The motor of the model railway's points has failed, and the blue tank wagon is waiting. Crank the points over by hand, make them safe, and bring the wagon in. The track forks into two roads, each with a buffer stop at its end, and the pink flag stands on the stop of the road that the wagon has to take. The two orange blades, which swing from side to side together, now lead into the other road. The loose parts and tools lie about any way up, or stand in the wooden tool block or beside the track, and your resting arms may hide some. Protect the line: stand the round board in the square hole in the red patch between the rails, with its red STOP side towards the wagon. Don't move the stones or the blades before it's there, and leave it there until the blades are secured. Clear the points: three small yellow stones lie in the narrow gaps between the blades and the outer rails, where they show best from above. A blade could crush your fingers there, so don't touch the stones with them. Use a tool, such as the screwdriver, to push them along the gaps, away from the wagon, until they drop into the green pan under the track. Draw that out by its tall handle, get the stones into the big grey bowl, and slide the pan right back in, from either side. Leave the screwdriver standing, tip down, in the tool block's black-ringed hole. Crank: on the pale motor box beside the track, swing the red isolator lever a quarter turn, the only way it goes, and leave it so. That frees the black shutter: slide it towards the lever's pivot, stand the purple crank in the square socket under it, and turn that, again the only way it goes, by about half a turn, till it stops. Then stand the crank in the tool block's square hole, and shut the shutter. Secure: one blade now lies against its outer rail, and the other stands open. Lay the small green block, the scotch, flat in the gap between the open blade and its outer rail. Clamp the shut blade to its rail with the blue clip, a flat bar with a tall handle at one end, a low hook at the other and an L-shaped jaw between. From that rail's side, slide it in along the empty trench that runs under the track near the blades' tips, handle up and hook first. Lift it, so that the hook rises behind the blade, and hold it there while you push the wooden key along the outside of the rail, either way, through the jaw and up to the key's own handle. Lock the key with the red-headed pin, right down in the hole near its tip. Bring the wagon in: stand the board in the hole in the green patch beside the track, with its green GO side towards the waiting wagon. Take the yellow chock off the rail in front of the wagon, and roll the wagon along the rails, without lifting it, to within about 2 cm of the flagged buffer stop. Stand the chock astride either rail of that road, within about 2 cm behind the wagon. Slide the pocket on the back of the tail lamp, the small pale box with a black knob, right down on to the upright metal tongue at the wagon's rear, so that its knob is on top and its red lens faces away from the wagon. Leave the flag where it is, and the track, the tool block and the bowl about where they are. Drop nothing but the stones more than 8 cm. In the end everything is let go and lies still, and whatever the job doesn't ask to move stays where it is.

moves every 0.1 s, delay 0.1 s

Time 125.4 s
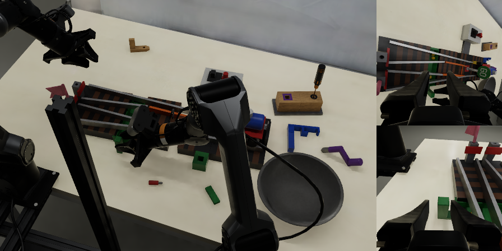C551 R451728418411543518520502598033 L432690451557580517582443494028

R494505506
R494506506
R495506506
R496506506
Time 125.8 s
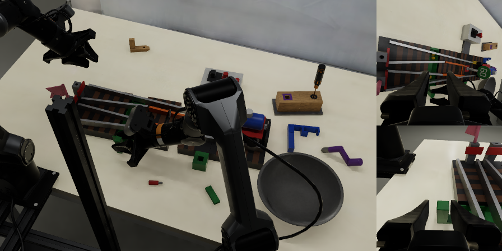C551 R449729419411542518521502598033 L432690451557580517582443494028

R498504506
R500503505
R502503504
R503503504
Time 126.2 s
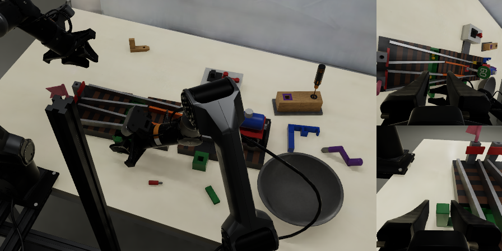C551 R447730419411542518521502598033 L432690451557580517582443494028

R503503504
R502502503500501498491
R501501502500501499491
hold
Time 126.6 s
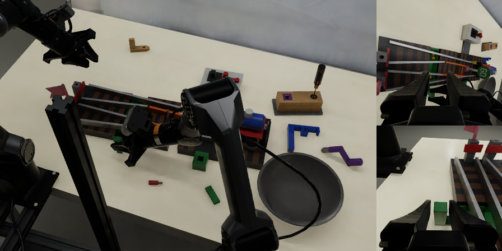C551 R448730420412544519522502597026 L432690451557580517582443494028

hold
hold
hold
R500500500500500500477
R500500500500500500477
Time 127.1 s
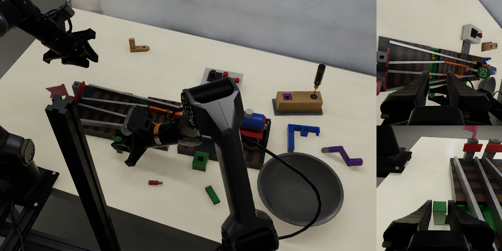C551 R448730420412544520523502597018 L432690451557580517582443494028

R500500500500500500484
R500500500500500500484
R500500500500500500484
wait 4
R499499495
R497498490
R496498486
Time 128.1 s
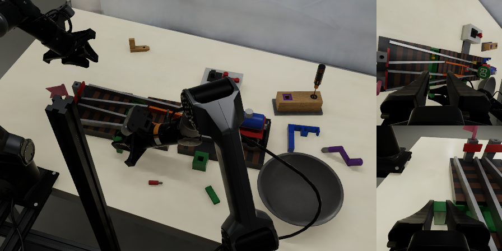C551 R448730420412544520523502597018 L432690451557580517582443494028

R496498483500500499490
R495497475499500499490
R493496467
R492495462498499501490
